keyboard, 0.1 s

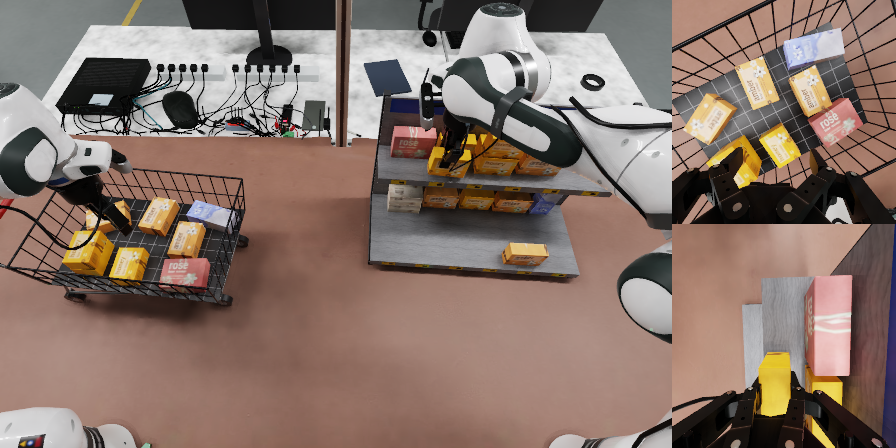R 263 695 632, -5 100 -1, 7 2 100, 34. L -498 733 465, 7 100 -5, 83 -8 -55, 89. Camera 1011, 0 84 54, 100 0 0

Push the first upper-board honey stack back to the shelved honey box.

R> x34 L> a12 f2 w2 k1 q3 j1
